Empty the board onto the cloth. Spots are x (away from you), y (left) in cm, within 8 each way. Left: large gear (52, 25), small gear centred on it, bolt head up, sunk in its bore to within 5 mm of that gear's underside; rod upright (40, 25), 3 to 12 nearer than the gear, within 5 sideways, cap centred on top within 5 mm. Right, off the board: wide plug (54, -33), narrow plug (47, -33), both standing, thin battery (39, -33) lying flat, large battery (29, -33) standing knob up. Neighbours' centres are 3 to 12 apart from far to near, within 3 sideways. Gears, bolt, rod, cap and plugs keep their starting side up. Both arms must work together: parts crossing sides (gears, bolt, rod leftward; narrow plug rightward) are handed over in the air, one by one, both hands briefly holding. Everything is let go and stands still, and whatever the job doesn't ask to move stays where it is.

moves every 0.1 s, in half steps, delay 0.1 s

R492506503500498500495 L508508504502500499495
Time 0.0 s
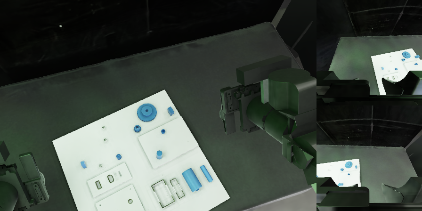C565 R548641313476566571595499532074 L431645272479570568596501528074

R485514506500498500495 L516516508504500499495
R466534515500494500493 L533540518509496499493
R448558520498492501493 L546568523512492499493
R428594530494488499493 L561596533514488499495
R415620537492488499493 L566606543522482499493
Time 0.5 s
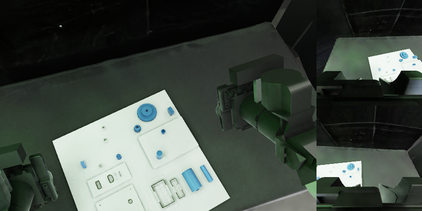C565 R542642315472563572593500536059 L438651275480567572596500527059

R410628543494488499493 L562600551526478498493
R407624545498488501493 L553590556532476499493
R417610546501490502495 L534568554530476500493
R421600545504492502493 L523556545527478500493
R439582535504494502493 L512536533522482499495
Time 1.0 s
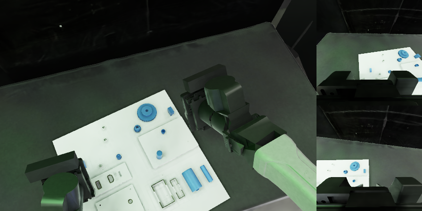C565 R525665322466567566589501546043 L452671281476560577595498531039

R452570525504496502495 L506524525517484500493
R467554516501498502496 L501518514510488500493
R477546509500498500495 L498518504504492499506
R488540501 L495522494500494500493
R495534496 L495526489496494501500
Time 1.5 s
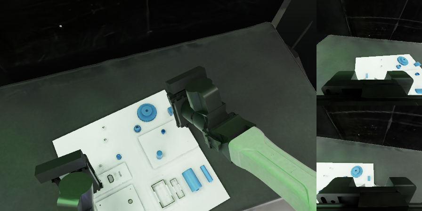C565 R517672328462563567587501549031 L454672287472551581593493536029

R499532491495500496500 L495528486493496500500
R502534489494500495500 L496528488493496500500
R503536488492500496500 L499526488493498500500
R503538488492500496500 L499520491494498502500
R503536488492500496500 L499510496
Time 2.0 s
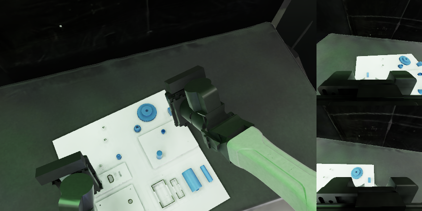C565 R516673328461562568587501549032 L453675285471552580592494538032

R502526489494500495500
R501512494
hold
hold
hold
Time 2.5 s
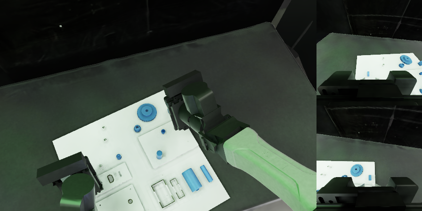C565 R516677327463565566587501549032 L453676285470553579592495538032

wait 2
R502508506 L496508505497500500500
R501516514496502498500 L491516511494498499500
R495530524493502497500 L486528522490496500500
R487536534493500497500 L483528535490496500500
R484526536 L482518540494496499500
R484514536498500501500 L484508539497496500500
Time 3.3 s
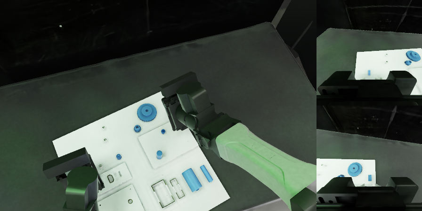C565 R515684328465570563587500549032 L452683286468560574592499540032

R486504532 L489502533
R486498532502500503500 L491498531502498499500
R490496527 L490494527
R490496524502500503500 L492492526503498498500
R491490521 L494486522
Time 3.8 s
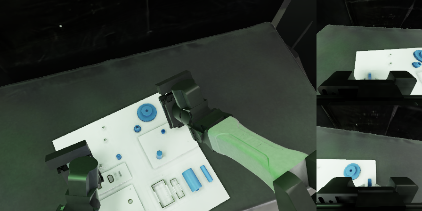C565 R514688331466572561588500548032 L451688289467563570591502542032

R491488519 L495484521
R493484517 L496482518
R495486516 L496484518
R495486516 L495484516
R495486516 L496484518
R493488515 L498486514
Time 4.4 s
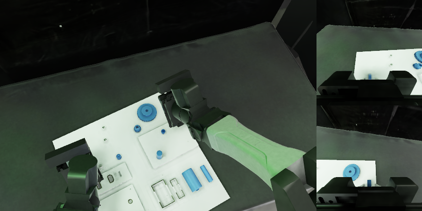C565 R514689332467572561588500548032 L450688290466563570591502542032

R494492509 L501492509
R495498504 L504498502
hold
hold
hold
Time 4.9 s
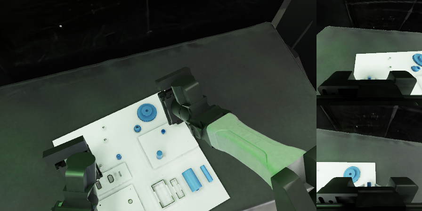C565 R513687334465571562588501548032 L450686292467562572591500542032

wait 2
R500498503502500499495 L500500500500500500495
R500498500502500499495 L500500500500500500495
R500498500502500499493 L500500500500500500493
R500500500502500499493 L500500500500500500493
R502500499500500500495 L500500500500500500495
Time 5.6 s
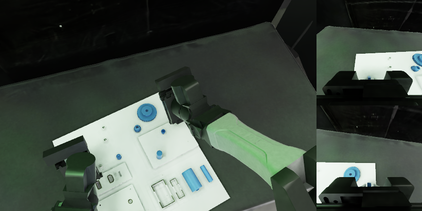C565 R513687334465570562588501548020 L450686292467562572591500542019

R502500499500500500494 L500500500500500500495
R502500499499500498493 L500500500500500500493
R502500499499500498495 L500500500500500500495
R502500499499500498495 L500500500498500501495
R500500497499500498495 L500500500498500501495
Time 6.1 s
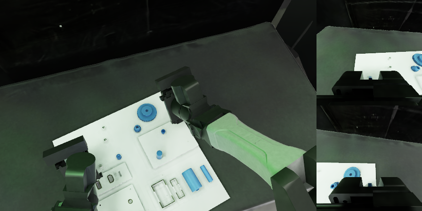C565 R513687334465570562587501548010 L450686292467562572591500542008

R500500497499500498495 L499500498498500501495
R500502497499500498495 L498504497498500501495
R503502498499500498495 L499506496498500501495
R503492498502500499507 L499494496501500502507
R503482498504500502500 L499482496506500501500
R503454498509500506500 L499452496514500499500
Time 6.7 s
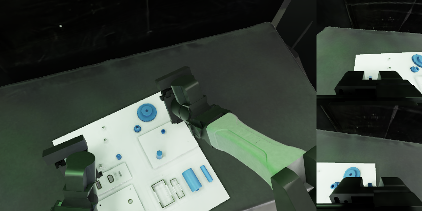C565 R513687334465570562587501548009 L450686292467561572591499542006

R503426498514500509500 L499422496522502499500
R526412518517496510500 L510410503523518498500
R550412538517490507500 L519420509519536499500
R583446563511484502500 L531454515506554501500
R600472576505478496500 L541472522498568504500
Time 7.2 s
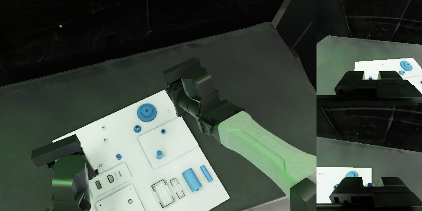C565 R518676339462564567587500549009 L451673294474553581594494534006

R599494579501472494500 L551472532496576505500
R592518576496466491500 L557474535496582505500
R584542565491464491500 L558484529495584506500
R578548557489464491500 L559496519490584507500
R563546543490468493500 L558500515490584507500
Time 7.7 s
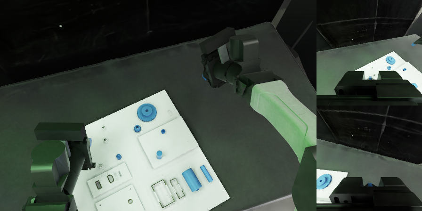C565 R541674359459564565583496556009 L457666302508552585600496493006

R550538535492470496500 L559500514490584507500
R527540517492476499500 L558500512493584507500
R512546506490480500500 L557502508493584507500
R498550494488484501500 L560506504493584507500
R492548489488488501500 L560508501492586506500
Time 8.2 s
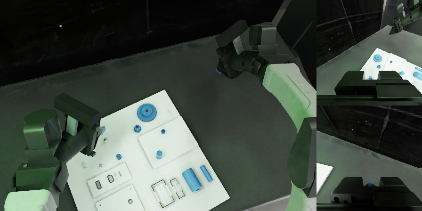C565 R553680368455567559576495564009 L465664309541556572587499451006

R493540490491492501500 L556508499492584506500
R493530493494494502500 L554508493492582506500
R493520497494496502500 L551510485492576506500
R493518497 L548510480491570504500
R493512497 L544512475490560503500
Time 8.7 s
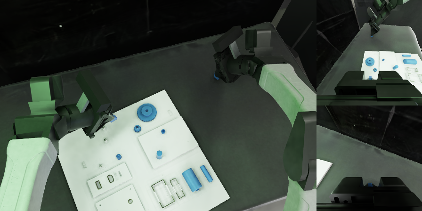C565 R552687367453571553574499568009 L473663318567560544552504415006

R494510495 L540512471490550503500
R494510495 L534512465488538501500
R494510495 L527510466490530500500
R494510495 L520508470492520499500
R495510496 L515508477493512497500
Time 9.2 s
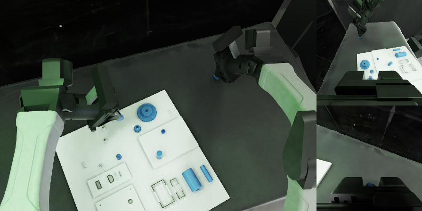C565 R552688367453571552574499568009 L477663318574562525529503404006

R498508497 L514508482495508496500
R498506497 L513506488496506498500
L513506491498506497500
L511506495
L508506497
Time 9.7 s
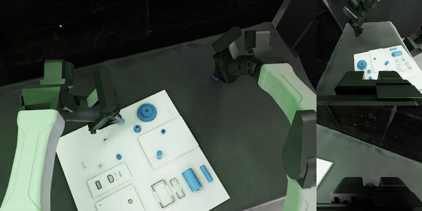C565 R551688366452571552573500568009 L478663315575562521526501403006

L504504499
hold
hold
hold
R502502499500500500523
R502502499500500500523
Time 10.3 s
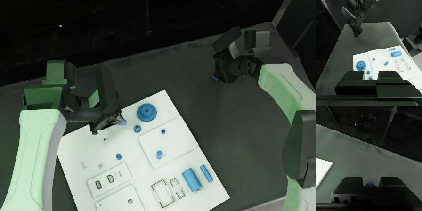C565 R551688366451571552573500568013 L479664315576562519525500403006

R502502499500500500514
hold
hold
hold
hold
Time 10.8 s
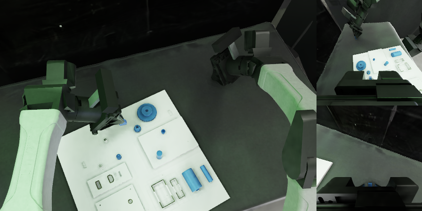C565 R551689366451571551573500568032 L479664315576562519525500403006

R498488501
R498476501504500499500
R498448501510500500500
R501422502514500502500
R491390494520496503500
R480362490526492506500
R442374461528474514500
R406404435527458520500
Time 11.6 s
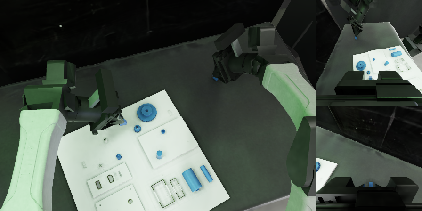C565 R551680365449567554572498570032 L479664315576562519525500403006

R376440415522446526500
R361458411522440531500
R363456414522438534500
R367444419524438537500
R368430423527440540500
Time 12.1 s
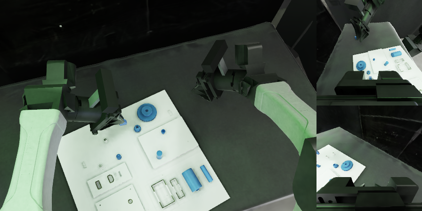C565 R529677346425555536546504589032 L479664315576562519525500403006

R368426420526440543500
R367430416522440544500
R370432414519440543500
R378436418514444539500
R389446422508448539500
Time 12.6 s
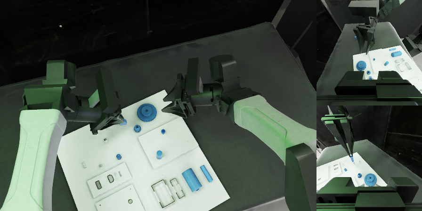C565 R504673329406533507509504599032 L479664315576562520525500403006

R413460437502458530500
R434478449499466523500
R457484465497478517500
R468482476499484513500
R481482487501490509500
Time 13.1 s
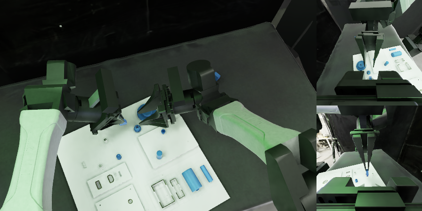C565 R489668318403517484485503599032 L479664315576562520525500403006

R488486494502494506500
R492490499
R492490499
R493492497
R493492497
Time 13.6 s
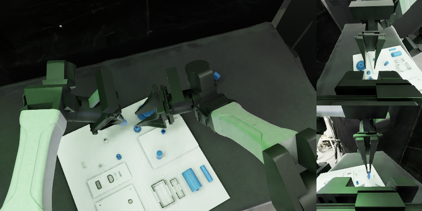C565 R488667317403515482482502598032 L479664315576562520525500403006

R494492499
R496494501
R498496501
R498496501
R500496503
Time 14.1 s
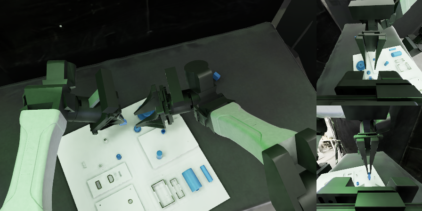C565 R488667316403514481481502598032 L479664315576562520525500403006

R500496503
R500496503
R500496503
hold
R500496503
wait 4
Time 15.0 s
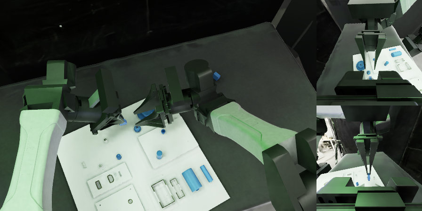C565 R487666317403514481481502598032 L479664315576562520525500403006

hold
R490502497500498500500
R481502494500496500500
R471502491500492500500
R467504489501492502500
R473506490500492500500
R479506491
R485504496500496500500
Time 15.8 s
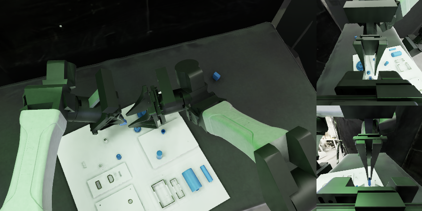C565 R482666315404514477476500597032 L479664315576562520525500403006

R489504495
R493504497
R496506498
R497504500
hold
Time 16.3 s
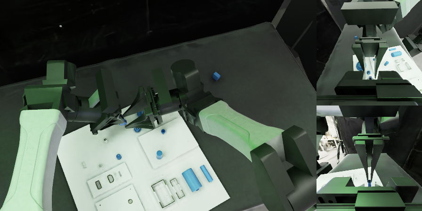C565 R480666315404514475475500597032 L479664315576562520525500403006

hold
hold
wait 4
R501500502500500500495
R501500502500500500495
R501500502500500500493
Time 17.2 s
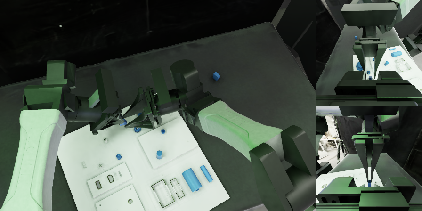C565 R480667315404514475475500597026 L479664315576562520525500403006

R500500500500500500493
R502502499500500500493
R502500499500500500494
R502502499500500500493
R502502499500500500495
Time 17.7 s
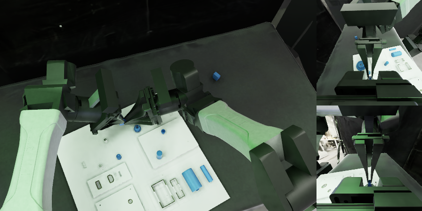C565 R480667315404514475475500597009 L479664315576562520525500403006

R501502502500500500495
R501502502500500500495
R501502502500500500495
R500502500500500500495
R501502502500500500507
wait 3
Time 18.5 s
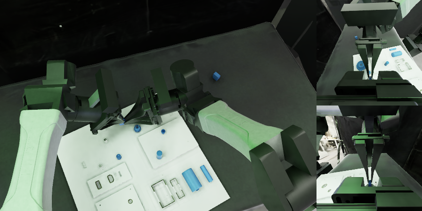C565 R480667315404514475475500597007 L479664315576562520525501403006

L499500498498500501520
L499500498498500501520
L499500498500500500513
R500496500
R500494500
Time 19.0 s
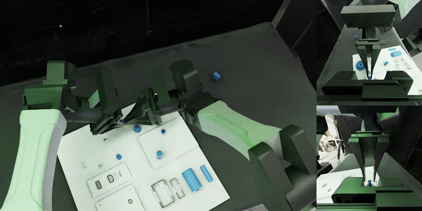C565 R480667315404514475475501597007 L479664315576562519525500403026

R500494500
R500494500
R512494503500504500500 L494490502503498500500
R526494508500506500500 L488480501506496501500
R555496517500514500500 L479466495509492496500
R583500526499522498500 L476452490514488492500
R614502538503530500500 L476456488517482483540
R629496552508534501500 L483462493522480472540
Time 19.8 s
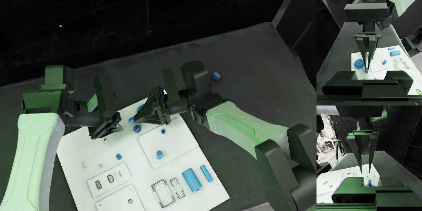C565 R486670317403514480480504598007 L478665312576562519526498403026

R635496560512536503500 L492478499523480466535
R636498562515536504500 L497488510524480465513
R633502557515536504500 L501488514525482467500
R632504552515534504500 L499480516526482468500
R629506552517534503500 L496470518529484469500
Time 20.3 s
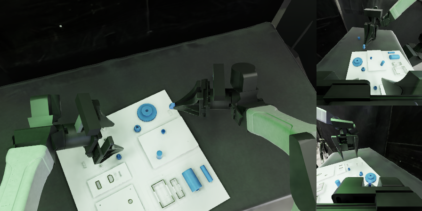C565 R517674331402515509510503599007 L476670305582547533540494409073

R629508555517532500500 L496464518529484472500
R628516553516532501500 L495464516528486474500
R625530553512532499500 L495466514527486476500
R609540544507528500500 L494466512528488477500
R595542535503524500500 L493468510526488478500
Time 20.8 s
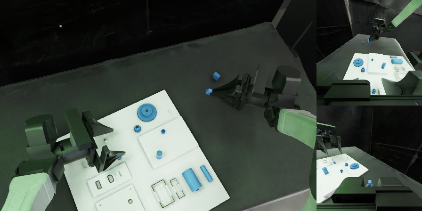C565 R545677344407513535534495594007 L476674303583532545550492413073

R564540527501518502500 L494464512526490481500
R546538523500512500500 L494458512524492485500
R523536515497508500500 L495454514523496491500
R511534512496504501500 L493454515518498494500
R503528508 L494460512515500497500
